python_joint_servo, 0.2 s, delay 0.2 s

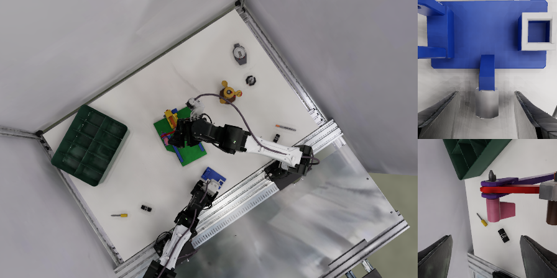R joints 39 96 99 -38 -4 65, 341 33 319, 59 58 -56, -10 -64 -76, 63. L joints -64 70 18 4 4 3, 112 58 25, 25 -65 -72, -93 -37 1, 47. Camera 205 -15 1425, 6 -4 -100, -56 -83 0
right.servo_j([0.686, 1.676, 1.730, -0.660, -0.078, 1.133])
right.gripper.move(0.063)
left.servo_j([-1.109, 1.217, 0.321, 0.077, 0.063, 0.045])
left.gripper.move(0.047)

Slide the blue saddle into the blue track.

left.servo_j([-1.110, 1.216, 0.320, 0.089, 0.064, 0.053])
